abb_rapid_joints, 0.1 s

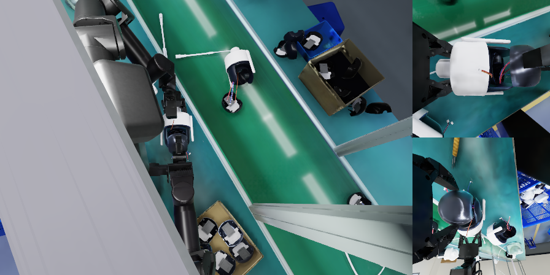R joints -23 -46 92 -113 66 2 24, 122 54 104, 7 70 -72, 20 69 69, 102. L joints 6 64 -54 -122 -23 35 -41, 143 219 47, -4 -21 -98, -98 18 0, 61. Camera 183 -213 1206, 6 23 -97, 97 -26 0
T_ROB_R: MoveAbsJ [-23.3,-46.1,91.7,-113.2,65.5,2.0,23.6], vmax, fine, tool0;
T_ROB_R: g_MoveTo 101.7;
T_ROB_L: MoveAbsJ [5.7,64.5,-54.4,-122.2,-22.7,34.8,-40.7], vmax, fine, tool0;
T_ROB_L: g_MoveTo 61.2;

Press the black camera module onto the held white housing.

T_ROB_R: MoveAbsJ [-23.2,-44.5,91.9,-111.3,65.6,2.0,23.3], vmax, fine, tool0;
T_ROB_R: g_MoveTo 60.7;
T_ROB_L: g_MoveTo 20.4;
